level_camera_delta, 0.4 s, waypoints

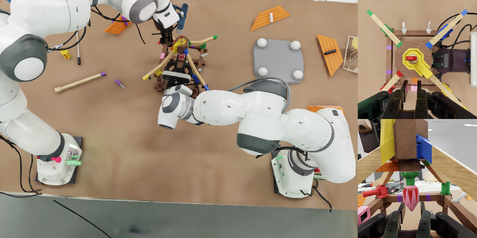R 31 1060 704, 19 0 98, 98 0 -19, 32. L -23 946 707, 18 98 -3, -17 0 -98, 21. Camera 1205, 2 94 35, 100 -2 0

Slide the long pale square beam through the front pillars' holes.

R498551494500500500501 L493455501500500500501
